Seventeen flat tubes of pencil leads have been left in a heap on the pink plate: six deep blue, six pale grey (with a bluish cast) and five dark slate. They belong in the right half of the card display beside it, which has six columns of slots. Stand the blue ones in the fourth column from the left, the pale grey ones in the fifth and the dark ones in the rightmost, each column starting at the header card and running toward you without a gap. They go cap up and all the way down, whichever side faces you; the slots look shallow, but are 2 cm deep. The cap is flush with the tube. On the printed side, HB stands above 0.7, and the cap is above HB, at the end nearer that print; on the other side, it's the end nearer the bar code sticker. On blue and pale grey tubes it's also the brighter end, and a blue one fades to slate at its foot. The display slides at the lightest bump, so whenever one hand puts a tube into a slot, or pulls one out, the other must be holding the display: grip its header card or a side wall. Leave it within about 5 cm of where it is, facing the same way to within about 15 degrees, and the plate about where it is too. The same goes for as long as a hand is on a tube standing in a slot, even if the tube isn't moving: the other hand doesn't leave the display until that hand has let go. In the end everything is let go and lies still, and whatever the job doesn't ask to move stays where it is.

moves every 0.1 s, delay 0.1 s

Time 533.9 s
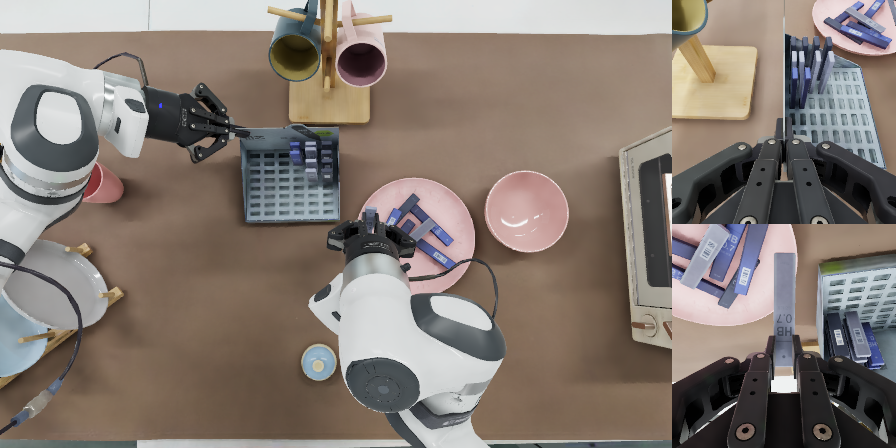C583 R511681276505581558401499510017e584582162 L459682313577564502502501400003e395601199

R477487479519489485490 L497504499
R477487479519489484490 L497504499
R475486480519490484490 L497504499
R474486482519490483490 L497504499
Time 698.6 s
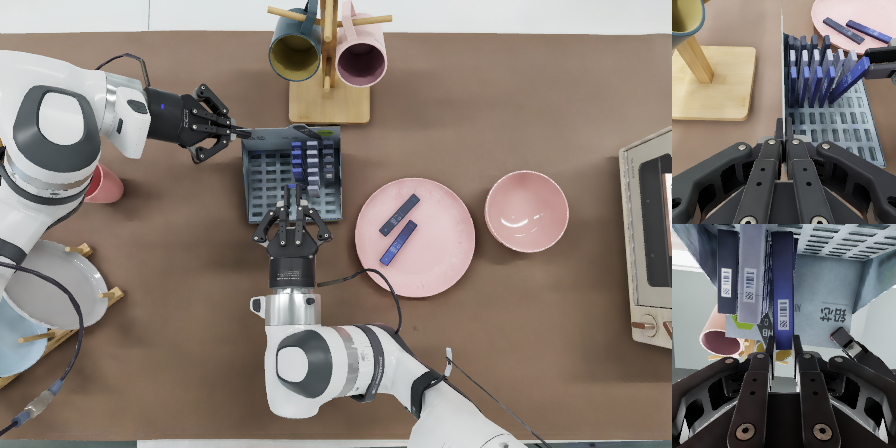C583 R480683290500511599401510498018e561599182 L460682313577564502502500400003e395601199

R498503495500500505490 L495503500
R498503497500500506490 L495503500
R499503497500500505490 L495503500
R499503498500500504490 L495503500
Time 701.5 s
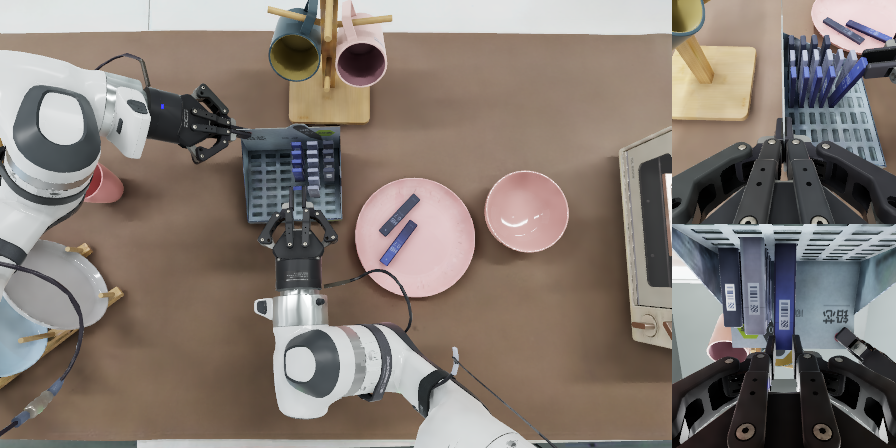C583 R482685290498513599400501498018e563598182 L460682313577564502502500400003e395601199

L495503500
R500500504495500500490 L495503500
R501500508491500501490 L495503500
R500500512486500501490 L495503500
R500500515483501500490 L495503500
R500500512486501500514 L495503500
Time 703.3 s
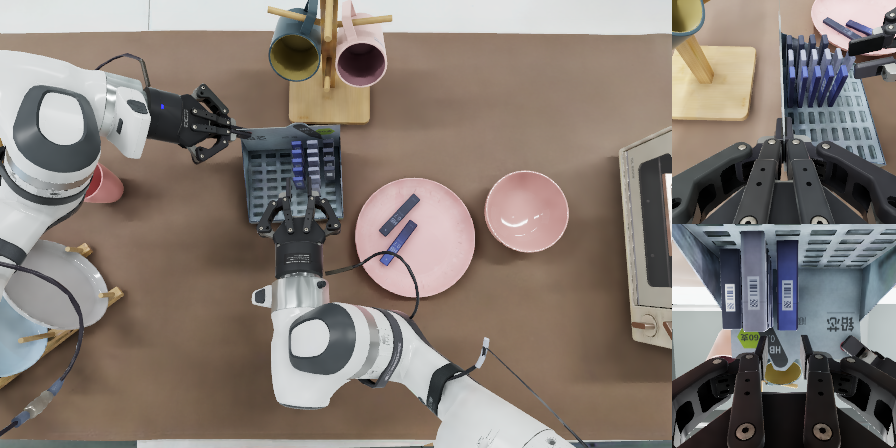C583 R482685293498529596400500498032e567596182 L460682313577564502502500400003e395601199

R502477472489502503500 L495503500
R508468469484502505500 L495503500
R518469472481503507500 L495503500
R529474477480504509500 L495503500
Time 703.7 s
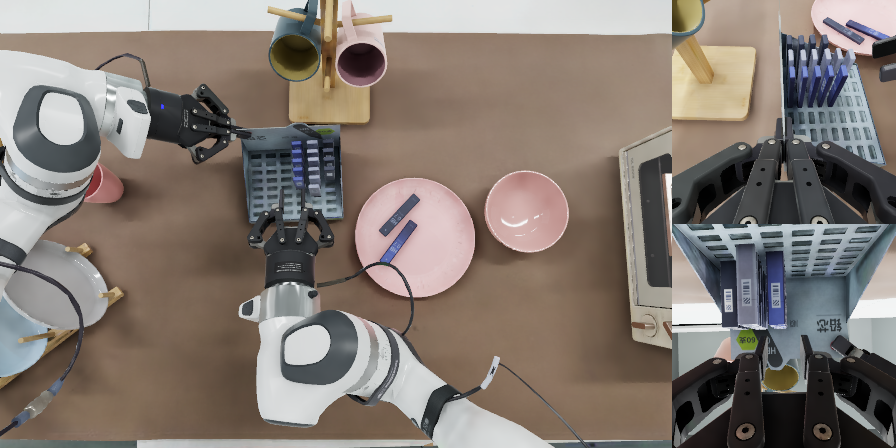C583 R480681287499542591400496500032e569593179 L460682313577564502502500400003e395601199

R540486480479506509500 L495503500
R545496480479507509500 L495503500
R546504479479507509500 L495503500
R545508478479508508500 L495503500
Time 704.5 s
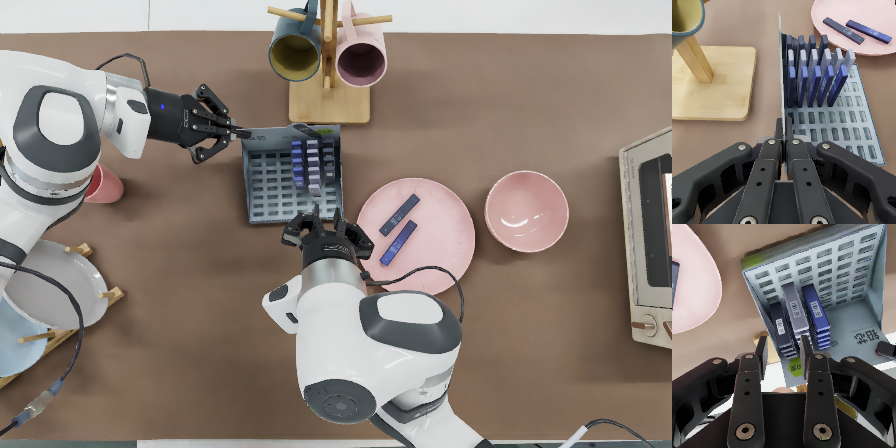C583 R495679278496579562404479520032e581584169 L460682313577564502502500400003e395601199

R545521476478511505500 L495503501
R544522475478511504500 L495503501
R546524475478512503500 L495503501
R546525475478513501500 L495503501
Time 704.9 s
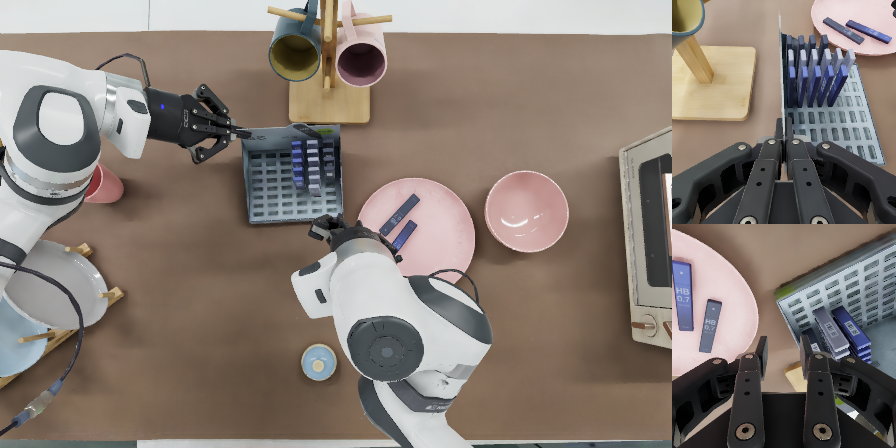C583 R504685274494591541409478535032e584583168 L460682313577564502502500400003e395601199

R545526474477513500500 L495503501
R544527474477513500500 L495503501
R543529474477513499500 L495503501
R541532476477513499500 L495503501
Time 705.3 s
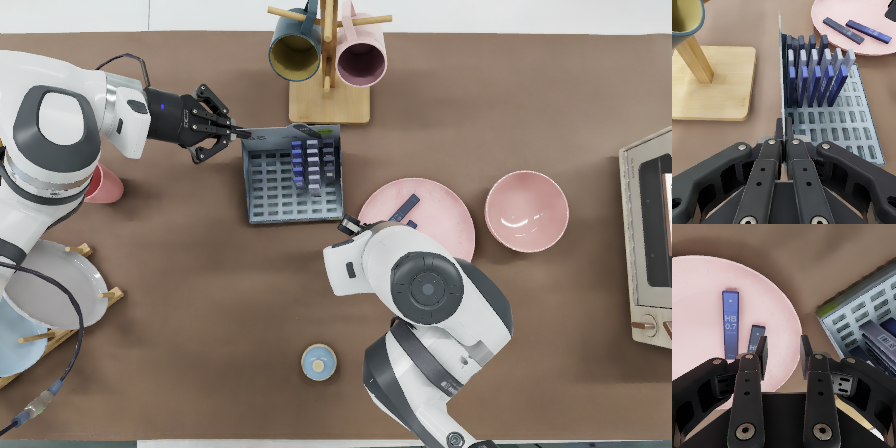C583 R515692269494598520415485551032e585583169 L460682313577564502502500400003e395601199

R530526481483509498500 L495503501
R522529487487506498500 L495503501
R515530490490505498500 L495503501
R512528491492504498500 L495503501
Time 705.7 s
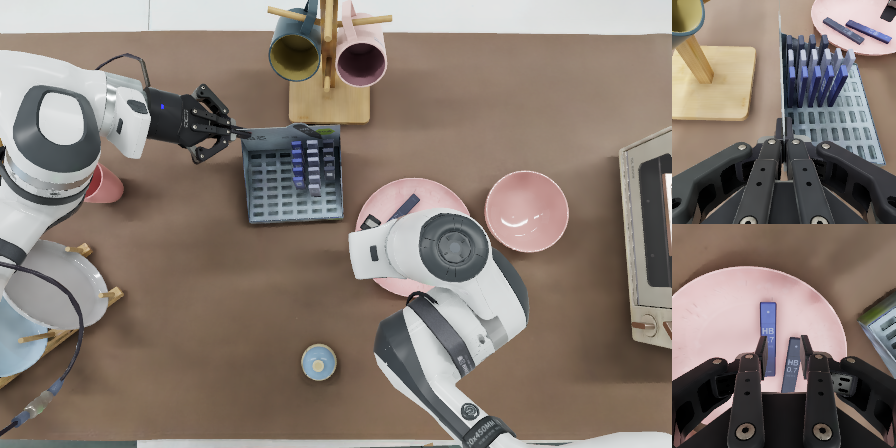C583 R522698265495600506420493559032e586584171 L460682313577564502502500400003e395601199

R510527493494503498500 L495503501
R509524495496502499500 L495503501
R508521497497502499500 L495503501
R508516498498502499500 L495503501
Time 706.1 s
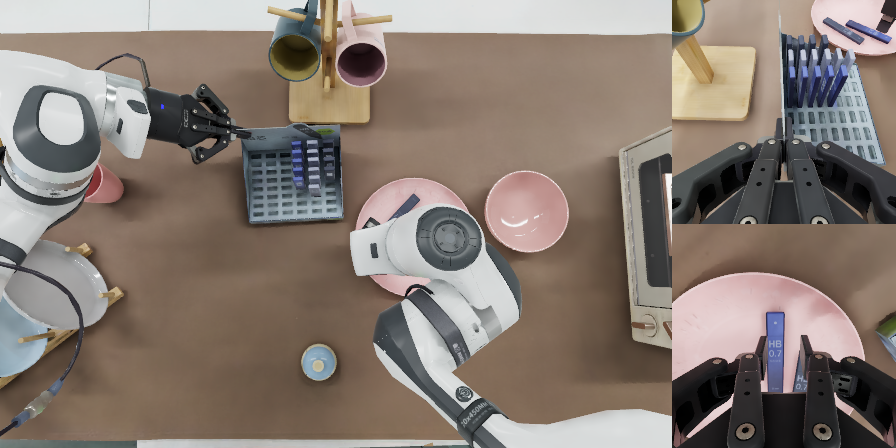C583 R523704264495600501420495560032e586585174 L460682313577564502502500400003e395601199

R509515497498502498500 L495503501
R510515497498502498500 L495503501
R510516498499502498500 L495503501
R510515498 L495503501
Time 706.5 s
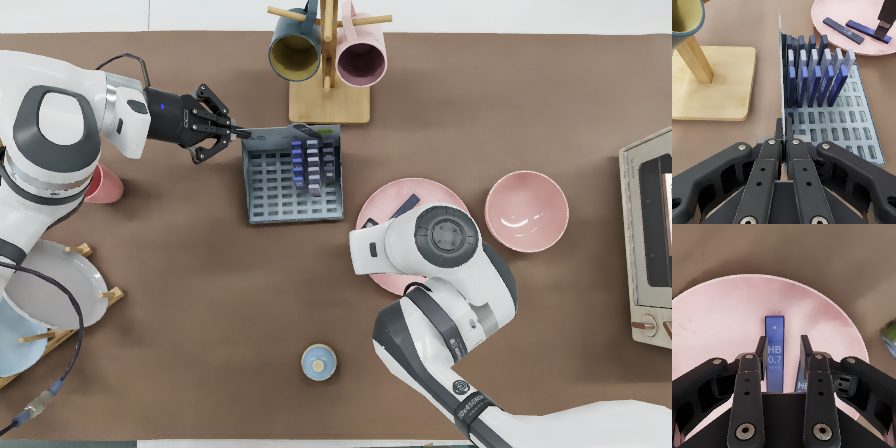C583 R522707264495600500420496560032e586586176 L460682313577564502502500400003e395601199

R510516498 L495503501
R510516497499502498500 L495503501
R511514496499502498500 L495503501
R511512496499502497500 L495503501
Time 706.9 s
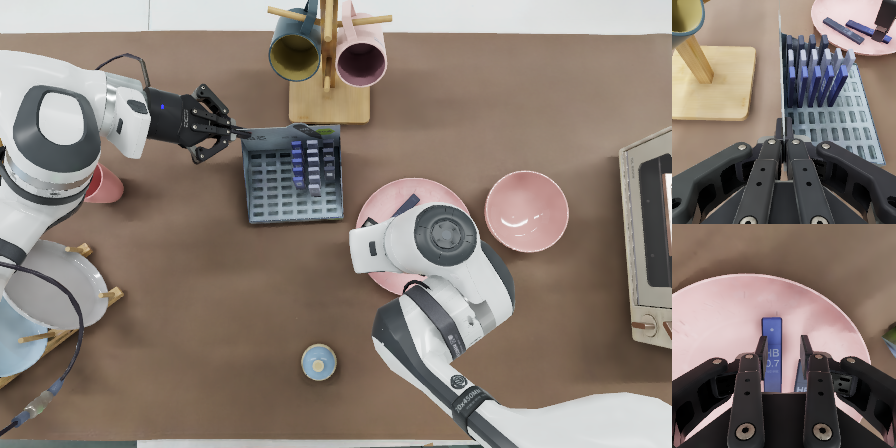C583 R522709264494600500421495560032e585587177 L460682313577564502502500400003e395601199

R512510496499502497500 L495503501
R511509496499502497500 L495503501
R511508496499502497500 L495503501
R511508496499502497500 L495503501
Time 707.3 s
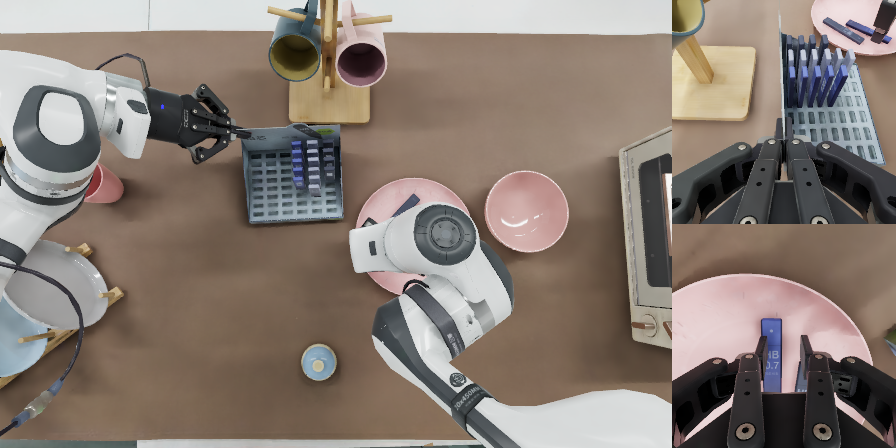C583 R522710264494600500421495561032e585587178 L460682313577564502502500400003e395601199

R511508496499502497500 L495503501
R510508496499501497500 L495503501
R510508496 L495503501
R510508496 L495503501
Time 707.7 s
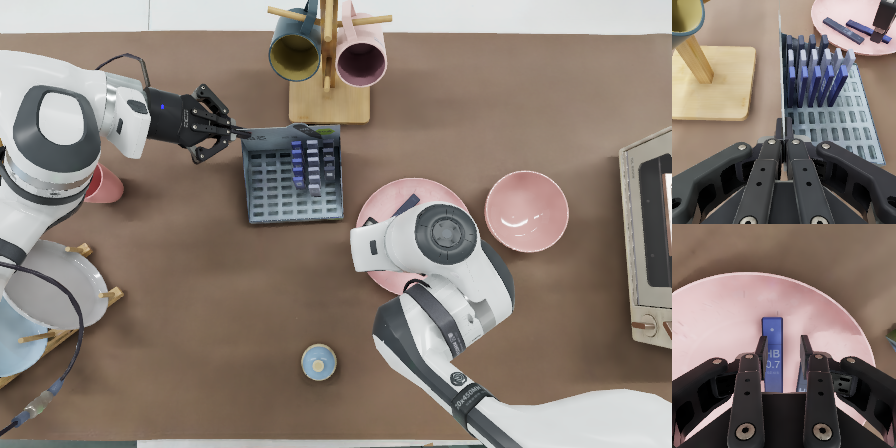C583 R522710264494600500421495561032e585587178 L460682313577564502502500400003e395601199

R510508496 L495503501
R510508496 L495503501
R509508496 L495503501
R509508496 L495503501
R509508496 L495503501
R509508496 L495503501
R509508496 L495503501
R509502496 L495503501
R509496496 L495503501
R509493496 L495503501
R509490496 L495503501
R509490496 L495503501
R507490496 L495503501
R505492498 L495503501
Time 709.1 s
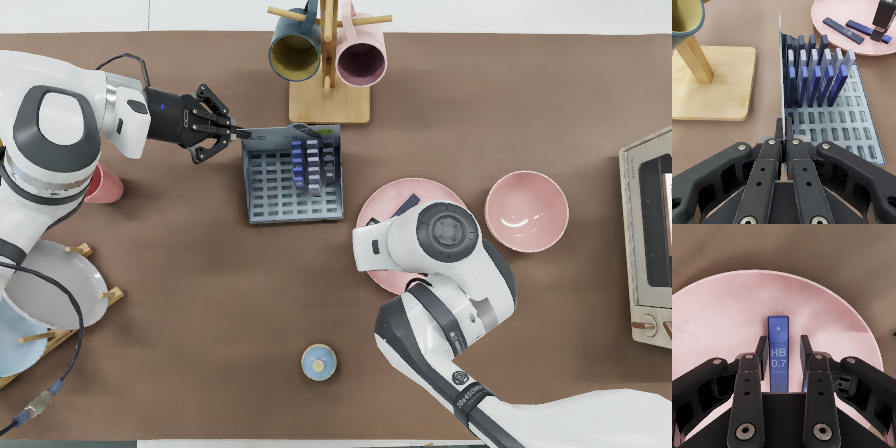C583 R524710264495600499421497562032e586587178 L460682313577564502502500400003e395601199

R503494498 L495503501
R503496498 L495503501
R503499498 L495503501
R503500499 L495503501
R502501500 L495503501
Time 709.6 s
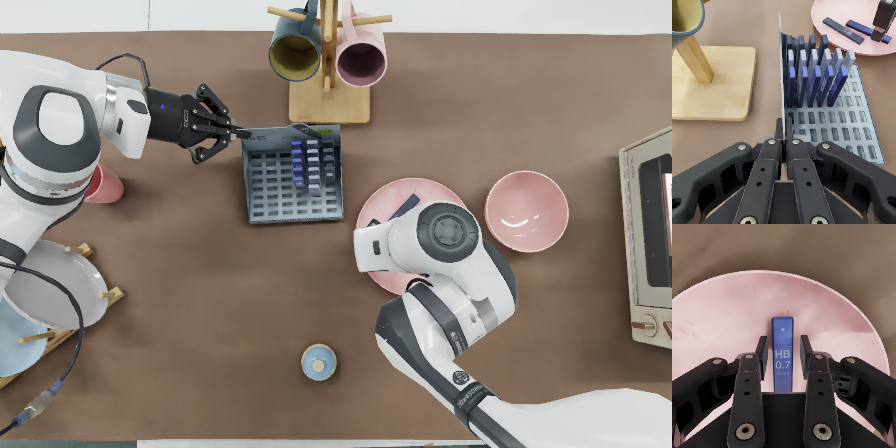C583 R524711263496600498421498562032e586587178 L460682313577564502502500400003e395601199

R501501502 L495503501
R500502503 L495503501
R499501504 L495503501
R499500504 L495503501
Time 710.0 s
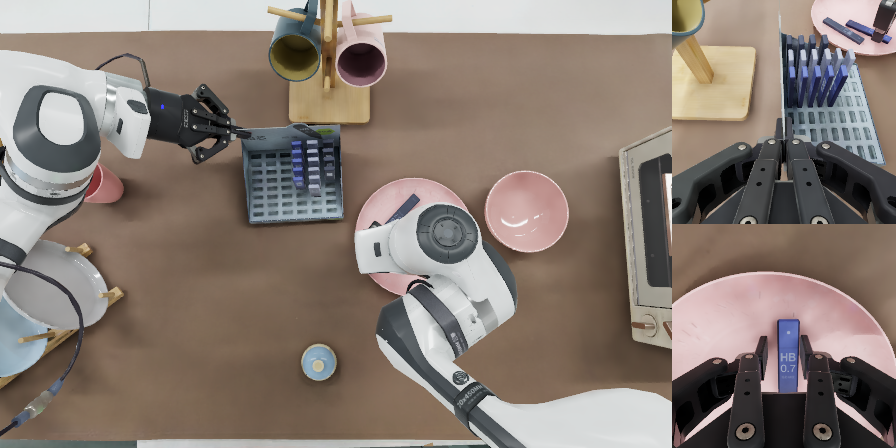C583 R525712262496600497421499562032e586587178 L460682313577564502502500400003e395601199

R499499504 L495503501
R499499504 L495503501
R499499504 L495503501
R499499504 L495503501
R499499504 L495503501
R499500502 L495503501
L495503501
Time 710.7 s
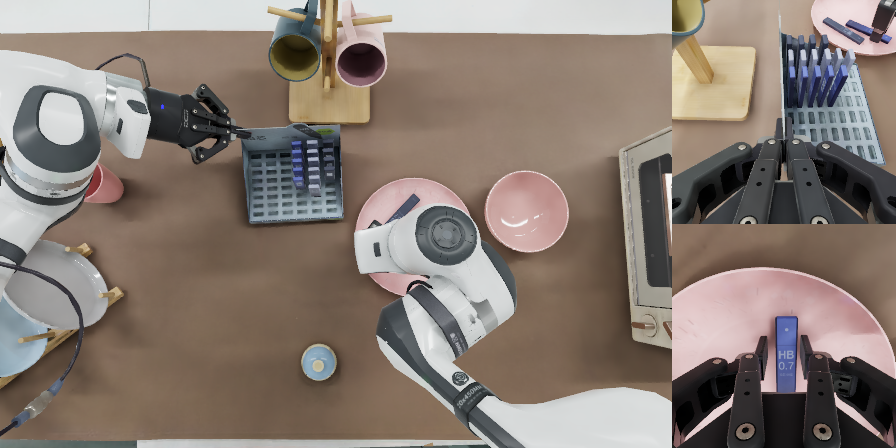C583 R525712263497600499421498561032e586587178 L460682313577564502502500400003e395601199

L495503501
L495503501
L495503501
L495503501
L495503501
L495503501
L495503501
L495503501
R499500499500500500469 L495503501
R499500499500500500469 L495503501
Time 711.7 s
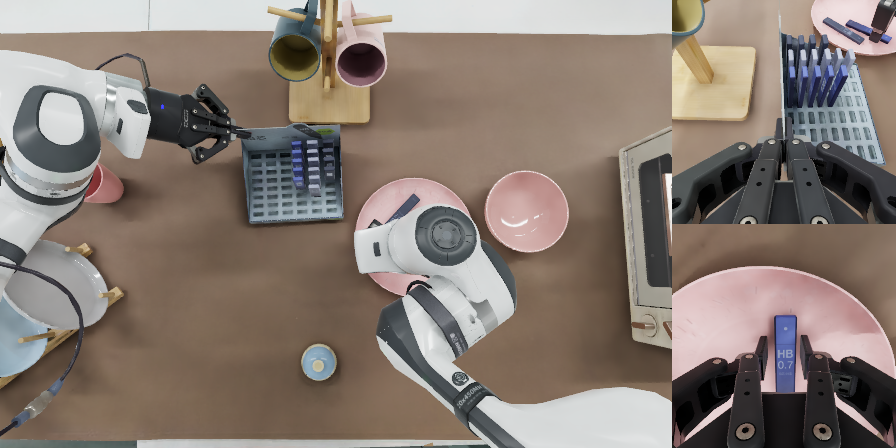C583 R525712263497600499421498561032e586587178 L460682313577564502502500400003e395601199

R499500499500500500469 L495503501
R498500500500500501483 L495503501
R498500500500500501483 L495503501
R498500500500500501483 L495503501
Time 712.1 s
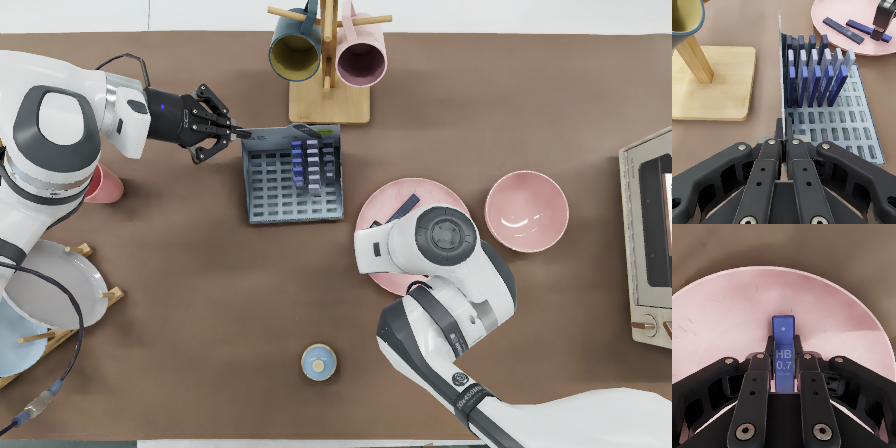C583 R525712263497600499421498562018e586587178 L460682313577564502502500400003e395601199

L495503501
L495503501
L495503501
L495503501
R499490499 L495503501
R499479499 L495503501
R498466499500505500490 L495503501
R497454499499509500490 L495503501
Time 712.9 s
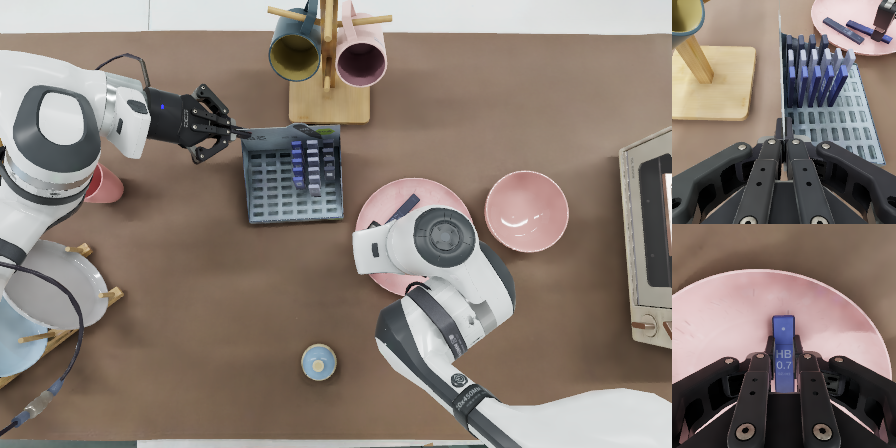C583 R524711264496600500421497561018e586587177 L460682313577564502502500400003e395601199

R496455496498516499490 L495503501
R493462493498522499490 L495503501
R491472492498525500490 L495503501
R490481491497527500490 L495503501
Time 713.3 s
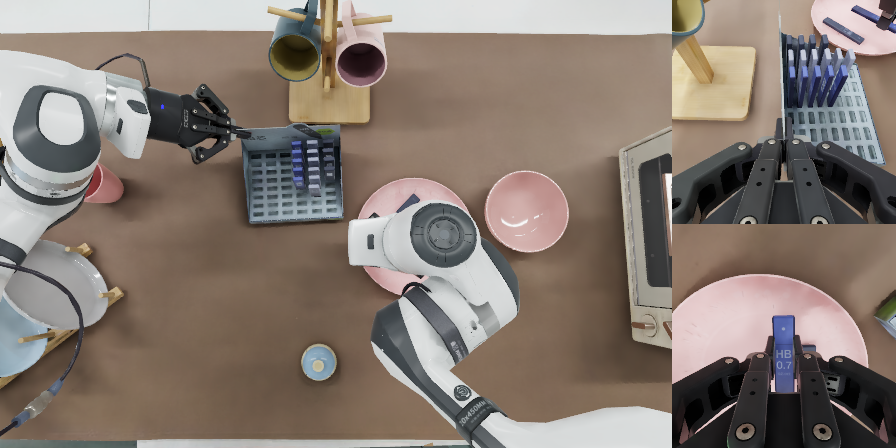C583 R522702265497600501432497573018e586585175 L460682313577564502502500400003e395601199

R490485492497527500490 L495503501
R491486493496528499490 L495503501
R491487495497528499490 L495503501
R491488496497528499490 L495503501
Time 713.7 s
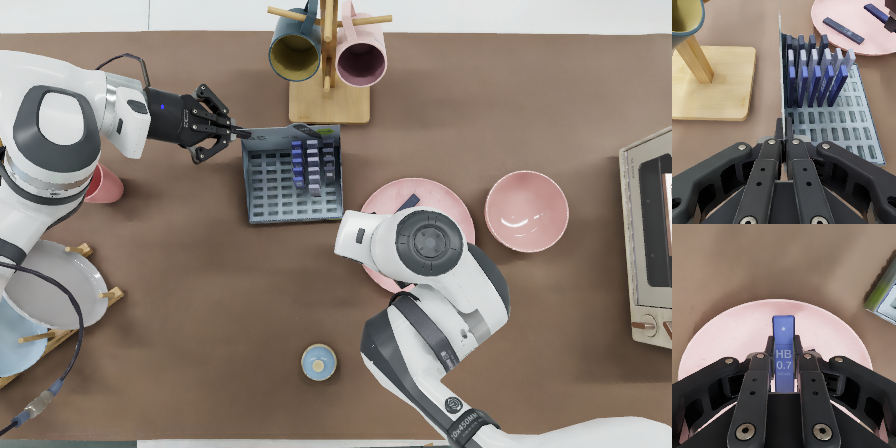C583 R518701262496600501455497589018e585585174 L460682313577564502502500400003e395601199

R491490498497527499490 L495503501
R491491499497527498490 L495503501
R491492500497527498490 L495503501
R490494501497527498490 L495503501
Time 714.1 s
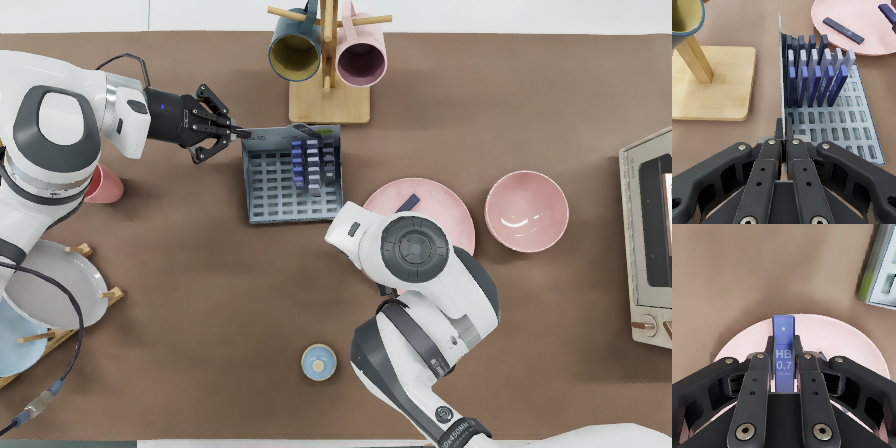C583 R514699261496600501482498598018e583585173 L460682313577564502502500400003e395601199

R490495502497527498490 L495503501
R491495503497527498490 L495503501
R491495503498527498490 L495503501
R491494503498527497490 L495503501
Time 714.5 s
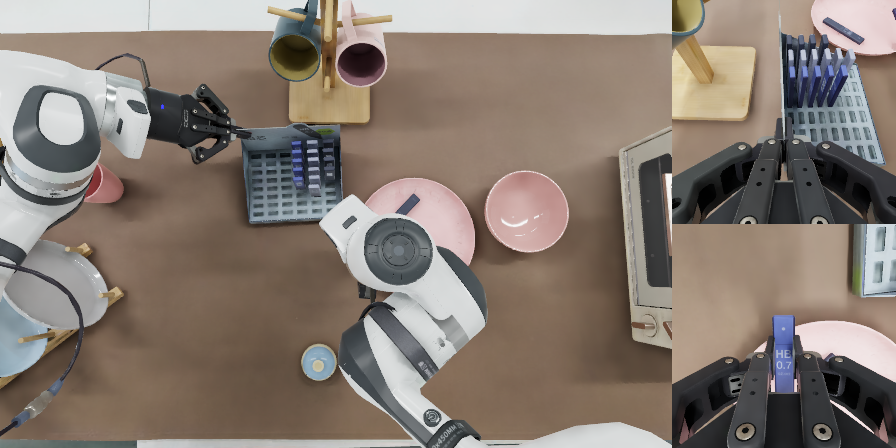C583 R510699260496600500510500599018e582586174 L460682313577564502502500400003e395601199

R491494503498527497490 L495503501
R491494503498527497490 L495503501
R491494504498527497490 L495503501
R492494504498527497490 L495503501
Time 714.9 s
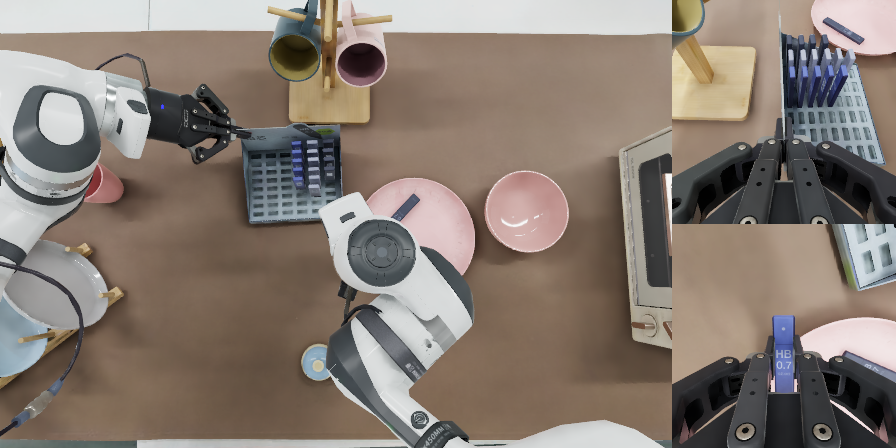C583 R505699259496600500538502593018e580587175 L460682313577564502502500400003e395601199

R492494504499527496490 L495503501
R491493504499527496490 L495503501
R491493504499526496490 L495503501
R491493505499526496490 L495503501
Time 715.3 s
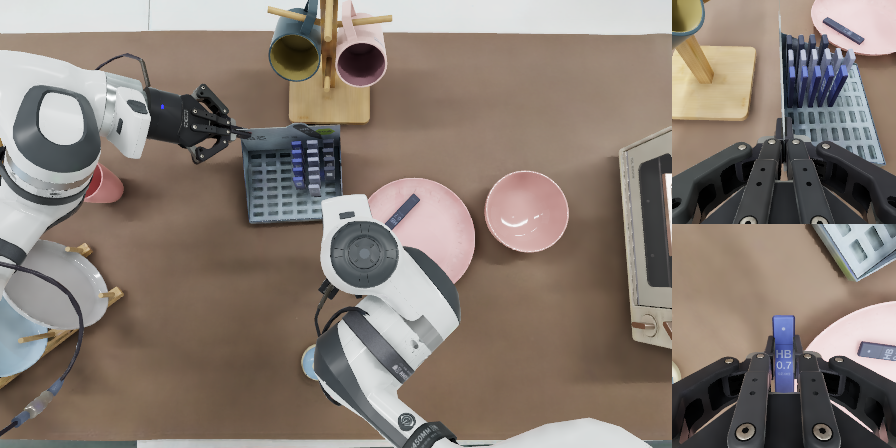C583 R501699258496600500563503578018e578588176 L460682313577564502502500400003e395601199

R492493506499526496490 L495503501
R492494506499527496490 L495503501
R492494506499527496490 L495503501
R492494505499527497490 L495503501
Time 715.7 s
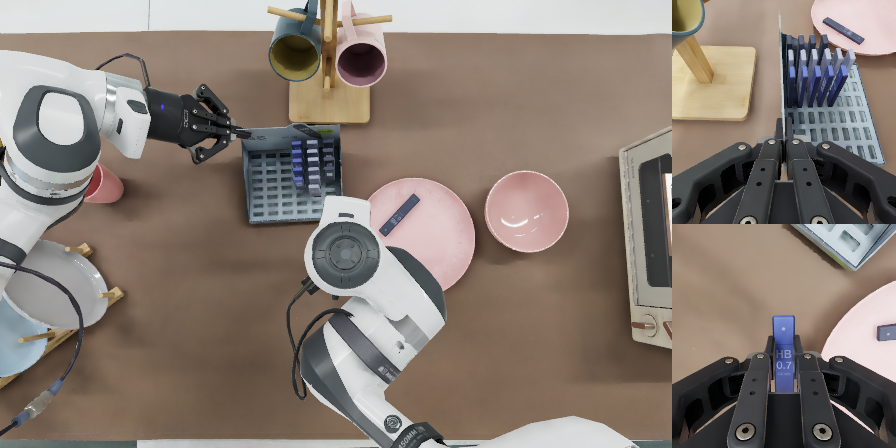C583 R497699257497600499582503557018e576589177 L460682313577564502502500400003e395601199

R492494505500526497490 L495503501
R491494505500526497490 L495503501
R491495504499527496490 L495503501
R491495504499527496490 L495503501
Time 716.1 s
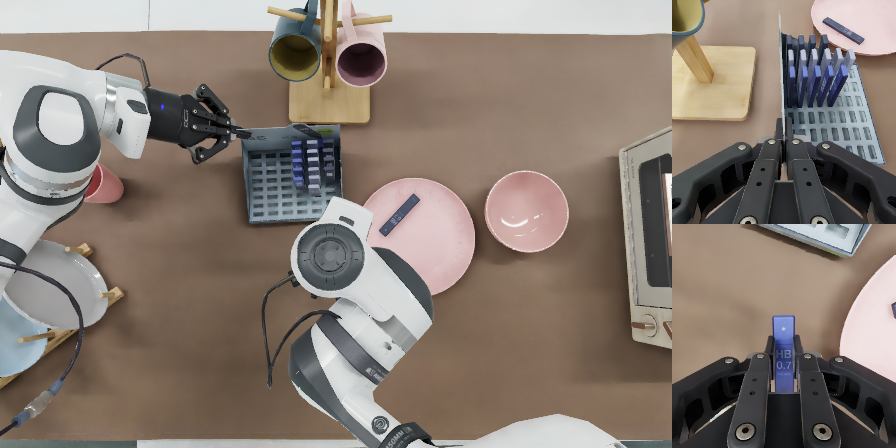C583 R494699257497600500595503533018e574590178 L460682313577564502502500400003e395601199

R491498505499527497490 L495503501
R490500505499527497490 L495503501
R493507505499522497490 L495503501
R494513505499518497490 L495503501
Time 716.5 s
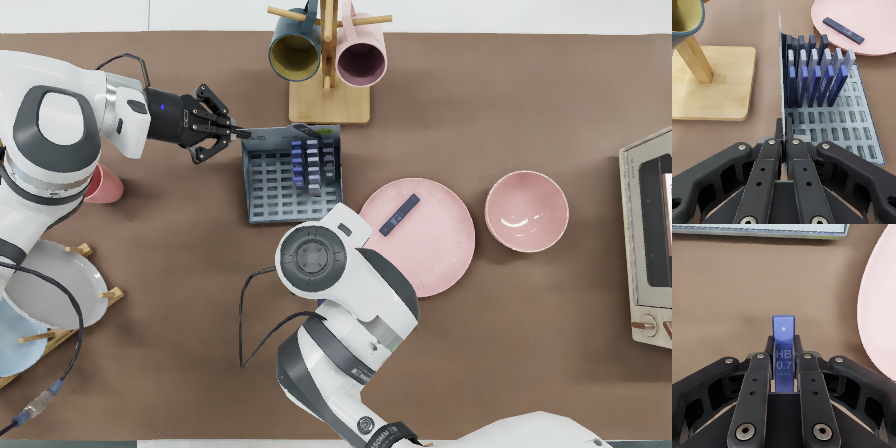C583 R490700256498600500600502505018e571592179 L460682313577564502502500400003e395601199

R497510505500511497490 L495503501
R499511507500506498490e488507503 L495503501
R499509509501503499490 L495503501
R500505508 L495503501
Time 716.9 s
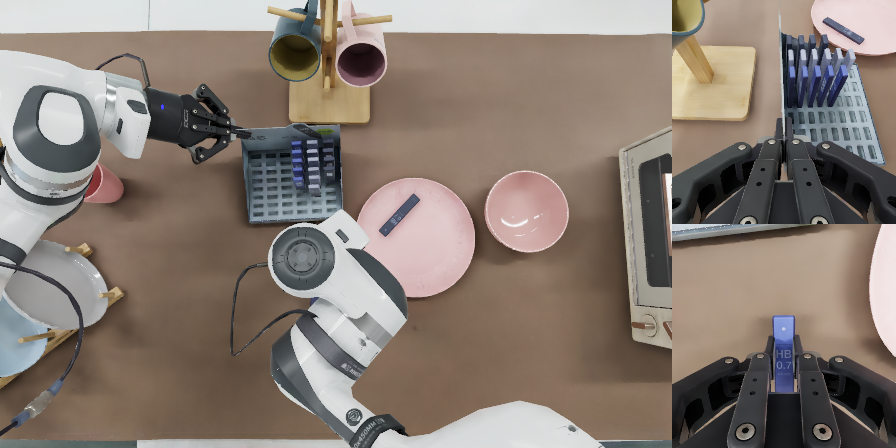C583 R489706256500600499600500494018e569594180 L460682313577564502502500400003e395601199

R498505506 L495503501
R499504505 L495503501
R499503504 L495503501
R500503504 L495503501
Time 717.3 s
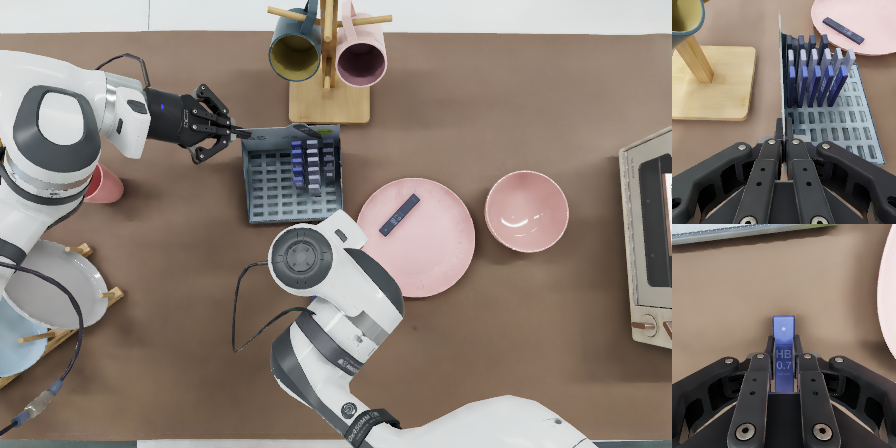C583 R489709257500600500600500494018e567595181 L460682313577564502502500400003e395601199

R500503504 L495503501
R500501503 L495503501
R501501503 L495503501
R501501503 L495503501
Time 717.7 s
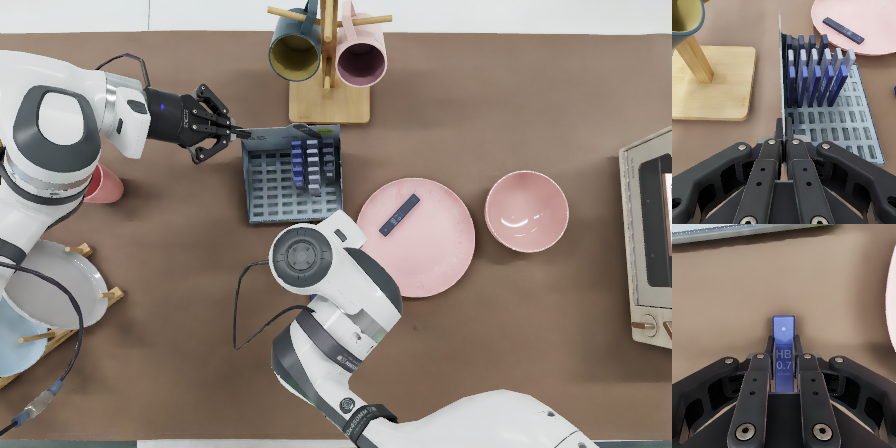C583 R489712257500600499600500493018e567596182 L460682313577564502502500400003e395601199

R501499503 L495503501
R502498503 L495503501
R502496503 L495503501
R502495503 L495503501
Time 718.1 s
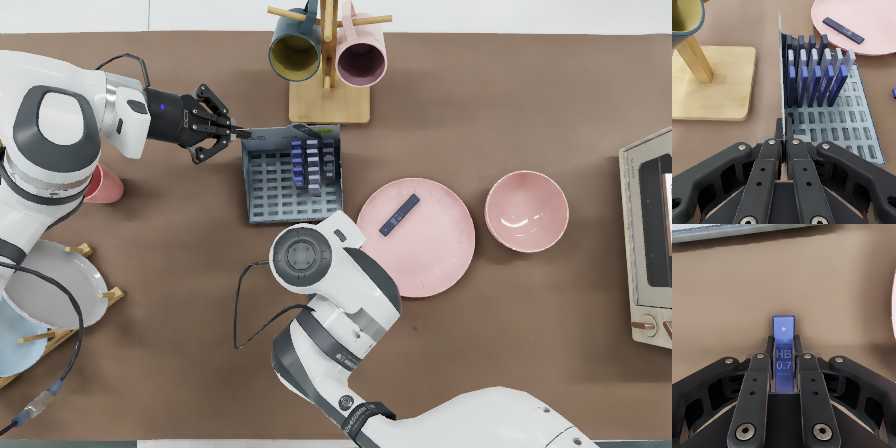C583 R489713257500600499600500493018e566596182 L460682313577564502502500400003e395601199

R502495503 L495503501
R502495503 L495503501
R501495502 L495503501
R500495501 L495503501
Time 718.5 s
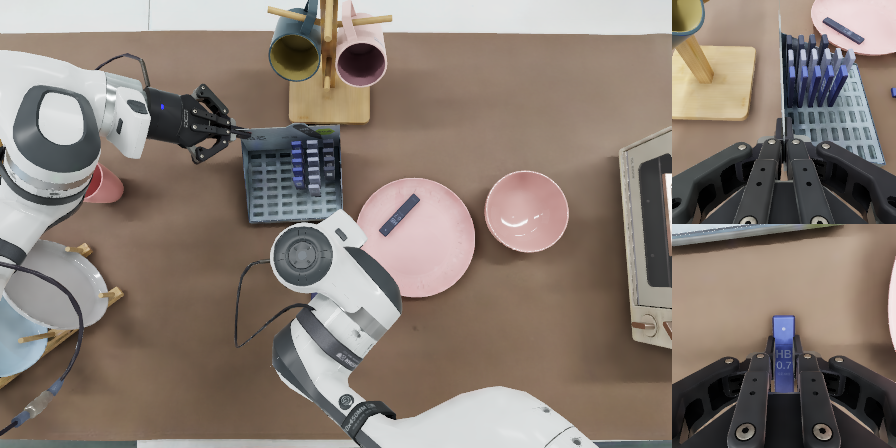C583 R489713257500600500600500493018e566596182 L460682313577564502502500400003e395601199

R499495500 L495503501
R499495499 L495503501
R500496499 L495503501
R501497498 L495503501
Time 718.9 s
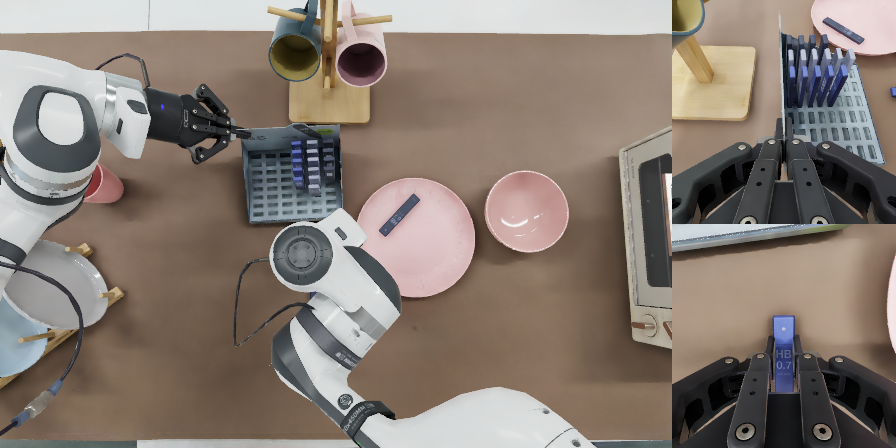C583 R489713258500600500600500492018e566596182 L460682313577564501502500400003e395601199

R502498498 L495503501
R502498498 L495503501
R502498498 L495503501
R502499498 L495503501
R501500498 L495503501
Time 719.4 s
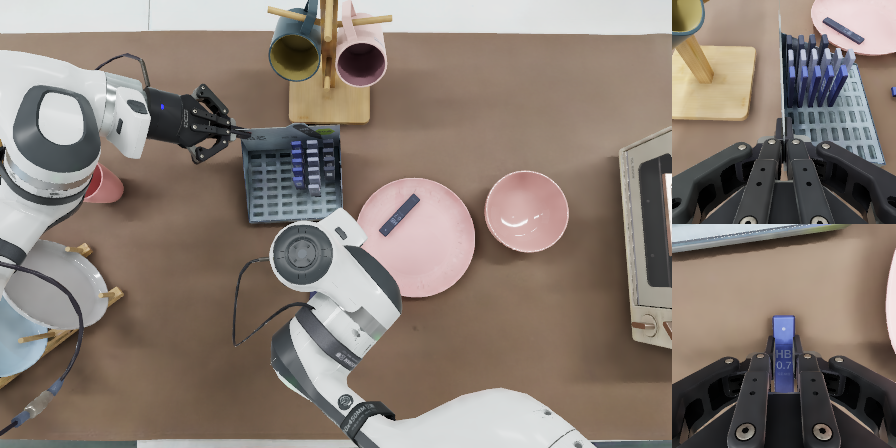C583 R489712258499600500600500492018e566596182 L460682313577564501502500400003e395601199

R501500499 L495503501
R501501499500499500527 L495503501
R500500499500499500527 L495503501
R500500499500499500527 L495503501
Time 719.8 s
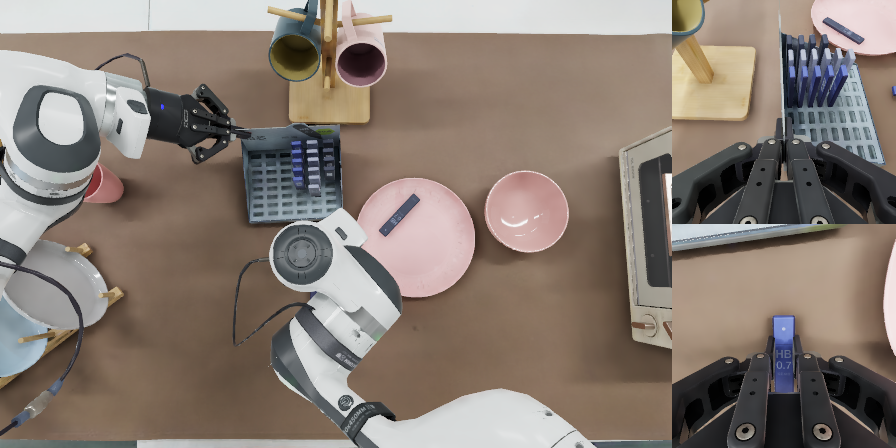C583 R489712258500600500600500492022e566596182 L460682313577564501502500400003e395601199

R500500499500499500519 L495503501
R501500500500499500507 L495503501
R501500500 L495503501
L495503501
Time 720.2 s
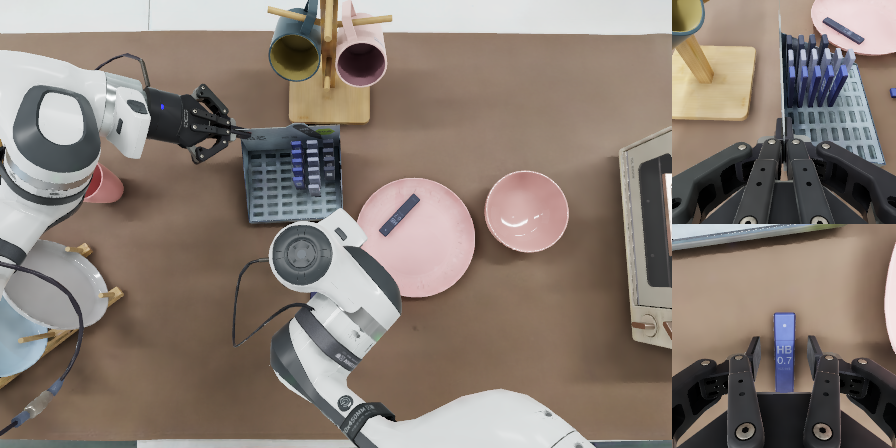C583 R489712257500600500600500492045e566596182 L460682313577564501502500400003e395601199

L495503501
L495503501
L495503501
L495503501
L495503501
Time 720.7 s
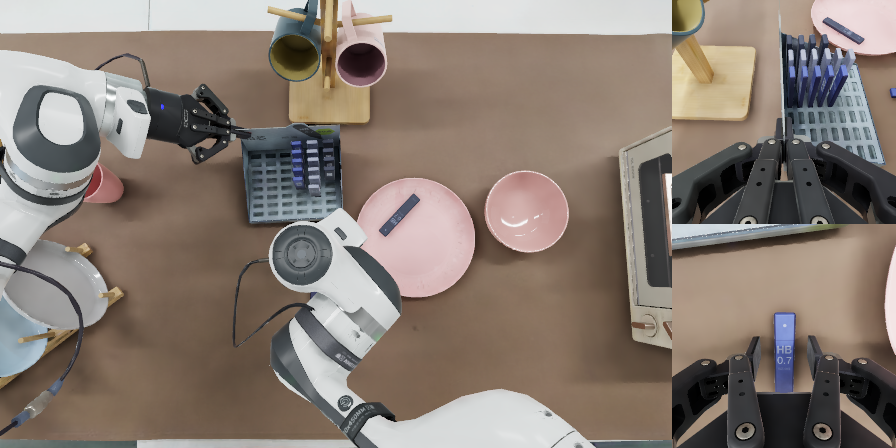C583 R489712257500600500600500493045e566596182 L460682313577564501502500400003e395601199

R501495503496500500500 L495503501
R501490506492500500500 L495503501
R500489511488501501500 L495503501
R498490518485501502500 L495503501
R495498520485501502500 L495503501
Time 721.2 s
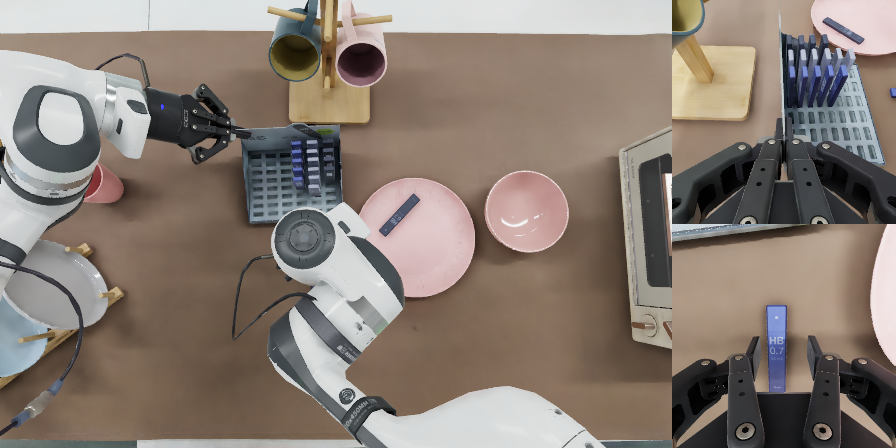C583 R491708257501600492600499493045e566596183 L460682313577564501502500400003e395601199

R491506522486501502500 L495503501
R488513520489501502500 L495503501
R486516517490500502500 L495503501
R487517514493500502500 L495503501
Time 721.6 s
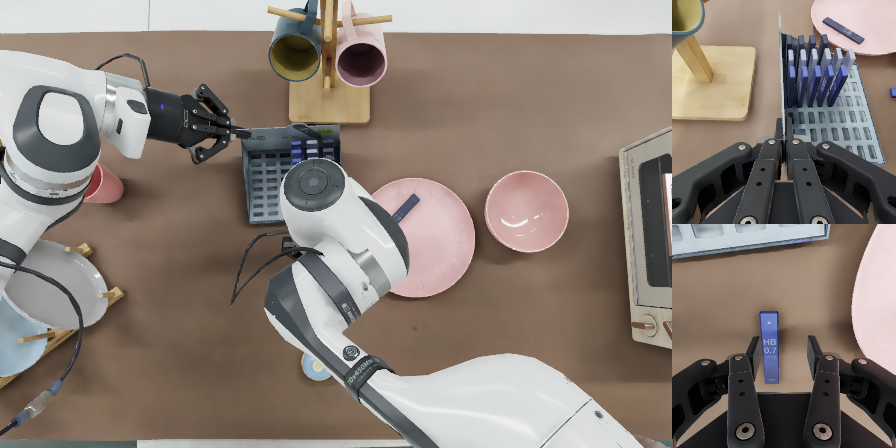C583 R493706260500598479600498493045e566600188 L460682313577564501502500400003e395601199

R488517512495501502500 L495503501
R490514510496501502500 L495503501
R491514508497501502500 L495503501
R492513507 L495503501
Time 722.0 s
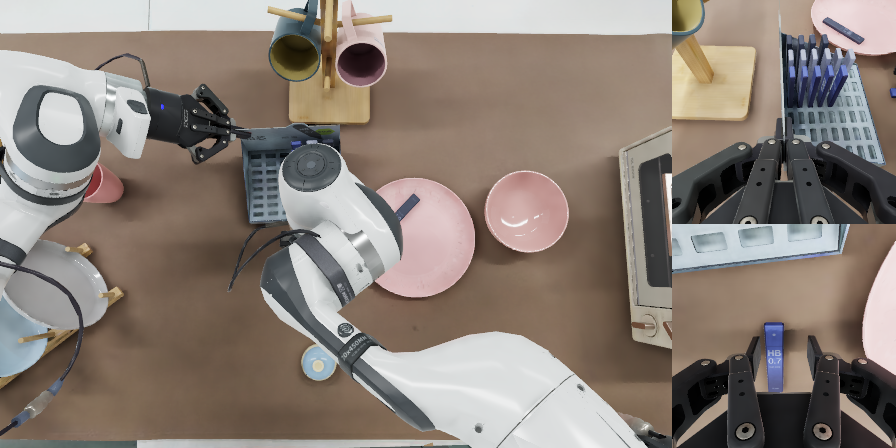C583 R491709261500597475600499493045e564604191 L460682313577564501502500400003e395601199

R492513507 L495503501
R492514508 L495503501
R492512508 L495503501
R491511508 L495503501
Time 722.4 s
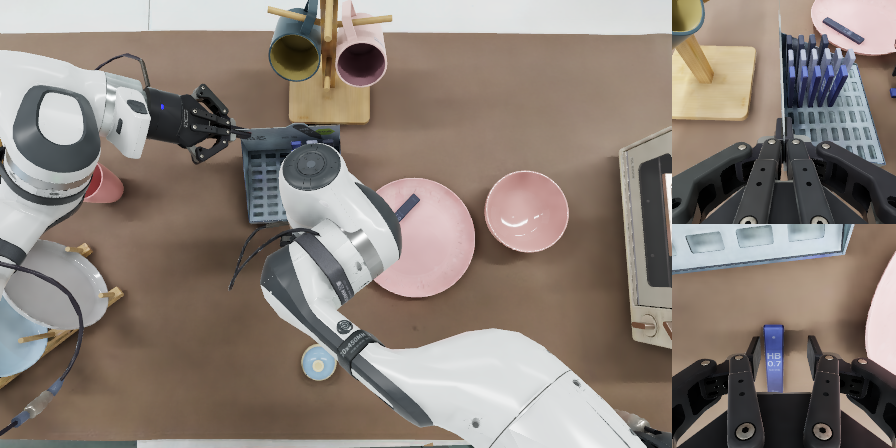C583 R492710261500597474600498494045e564605192 L460682313577564501502500400003e395601199

R491510509 L495503501
R491509509 L495503501
R491509509 L495503501
R491509509 L495503501
R492509508 L495502501
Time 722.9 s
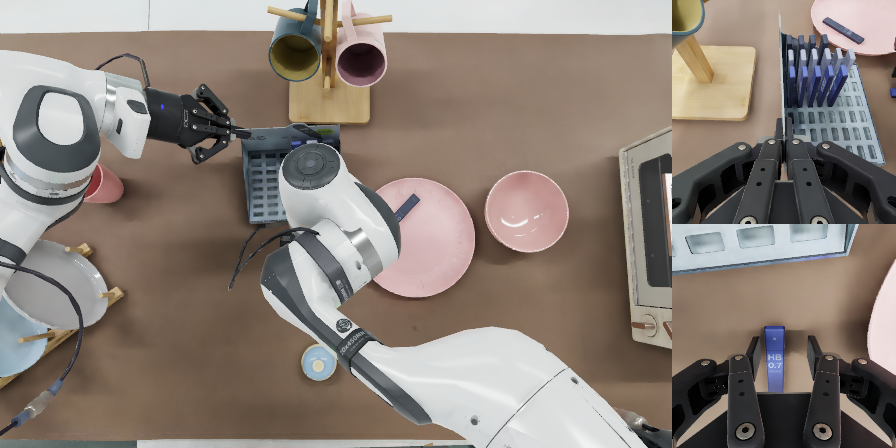C583 R491711261500597474600499494045e564606193 L460682313577564501502500400003e395601199

R494507507 L495503501
R496504504 L495503501
R498500502 L495503501
L495503501
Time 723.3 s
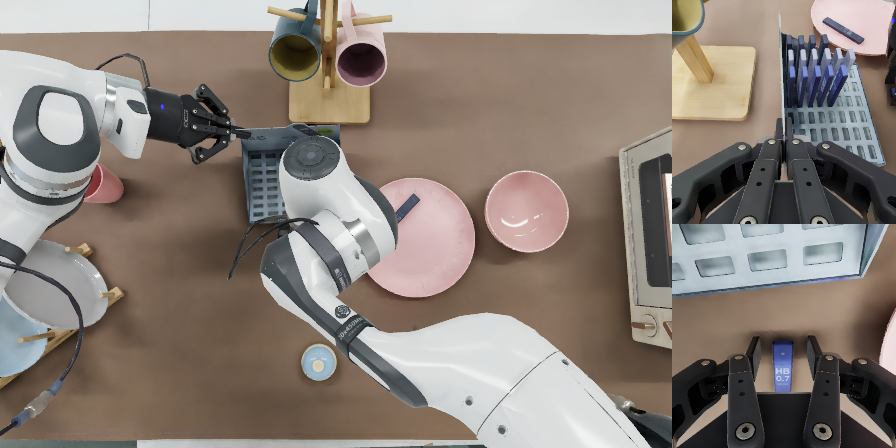C583 R489713263498596473600500493045e563608195 L460682313577564501502500400003e395601199

R501499498 L495503501
R501499497 L495503501
R501499498 L495502501
R501499498 L495502501
R502499498 L495503501
R502499498 L495503501
R502499498 L495503501
R502499498 L495503501
R502499498501500499460 L495502501
R502499498501500499460 L495503501
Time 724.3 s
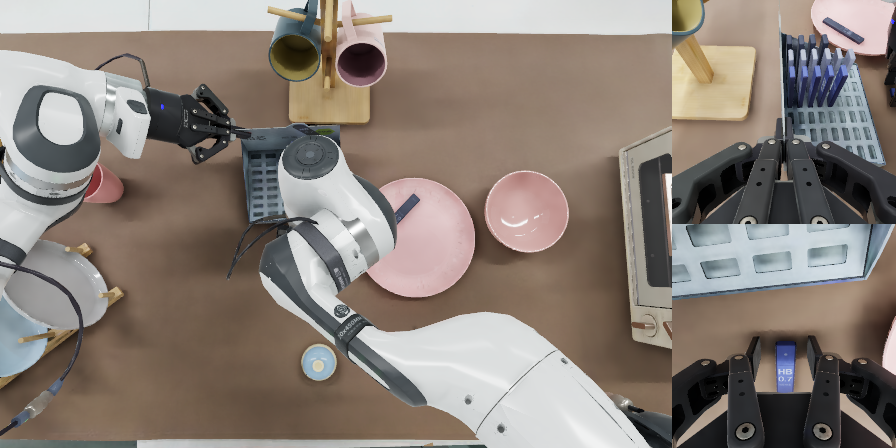C583 R489713264498596473600501493045e563609195 L460682313577564501502500400003e395601199

R502499498501500499460 L495503501
R502501498500500499471 L495503501
R502501498500500499483 L495503501
R502501499501500499483 L495502501
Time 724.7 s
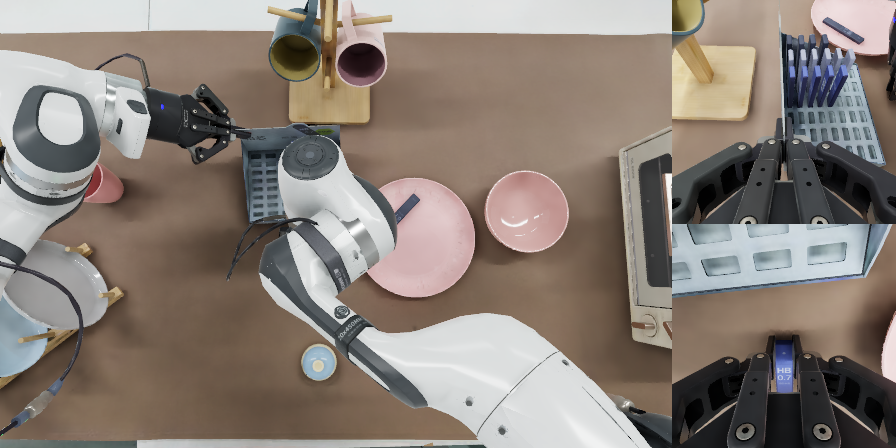C583 R489713263498596473600501493018e563608195 L460682313577564501502500400003e395601199

R502501499501500499483 L495503501
L495503501
L495503501
R502500501 L495502501
